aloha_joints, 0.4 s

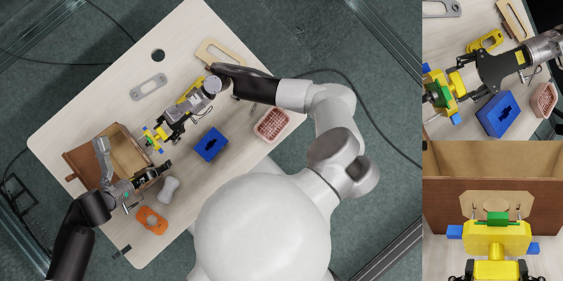R joints 23 29 -51 -71 16 -4 47, 369 20 80, 7 88 -48, 100 -8 0, 48. L joints -82 64 114 -113 -116 37 -2, 286 93 203, -4 -67 -74, -39 -67 63, 67. Camera 182 -22 1421, 5 -4 -100, -67 -74 0
[-1.425, 1.108, 1.981, -1.964, -2.032, 0.647, -0.033, 0.96, 0.403, 0.504, -0.893, -1.241, 0.272, -0.064, 0.819, 0.69]

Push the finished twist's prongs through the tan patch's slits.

[-1.425, 1.108, 1.981, -1.964, -2.032, 0.647, -0.033, 0.98, 0.410, 0.496, -0.900, -1.241, 0.263, -0.064, 0.818, 0.04]
